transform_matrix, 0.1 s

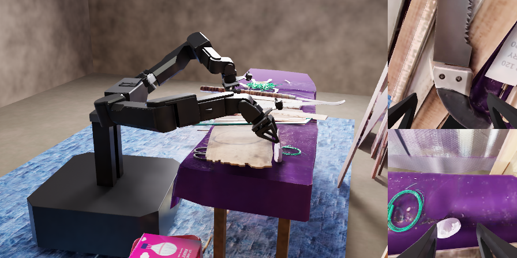R 768 -302 95, 70 -3 -71, -5 -100 -1, 45. L 560 230 85, 16 22 -96, 32 -93 -16, 83. Base. Camera 745 -1788 661, -17 92 -34, 98 18 0
right matrix: 0.710 -0.047 0.702 0.768 -0.038 -0.999 -0.029 -0.302 0.703 -0.006 -0.711 0.095; gripper: 0.045
left matrix: 0.934 0.321 0.159 0.560 0.284 -0.934 0.219 0.230 0.218 -0.159 -0.963 0.085; gripper: 0.083
base: 0.000 0.000 0.000

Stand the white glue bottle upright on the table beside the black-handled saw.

right matrix: 0.711 -0.035 0.703 0.769 -0.027 -0.999 -0.022 -0.293 0.703 -0.003 -0.711 0.095
left matrix: 0.933 0.322 0.160 0.560 0.284 -0.933 0.219 0.230 0.219 -0.159 -0.963 0.085
